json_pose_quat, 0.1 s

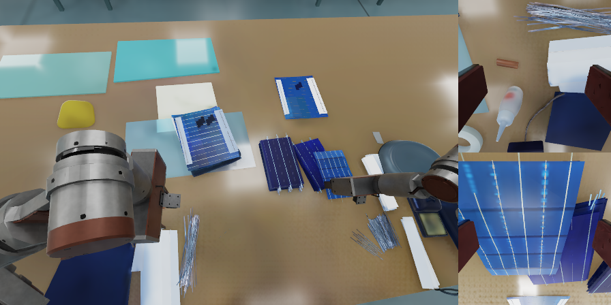R 510 -266 50, 32 4 -95, -8 100 1, 84. L 420 249 168, 1 -1 -100, -100 0 -1, 71. Camera 311 125 676, 44 -6 -89, -4 -100 5
{"right": {"position": [0.510, -0.266, 0.050], "rotation": [0.165, -0.039, 0.985, 0.012], "gripper": 0.084}, "left": {"position": [0.420, 0.249, 0.168], "rotation": [0.000, 0.708, -0.706, 0.008], "gripper": 0.071}}

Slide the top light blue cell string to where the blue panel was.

{"right": {"position": [0.506, -0.285, 0.049], "rotation": [0.151, -0.040, 0.988, 0.002]}, "left": {"gripper": 0.070}}
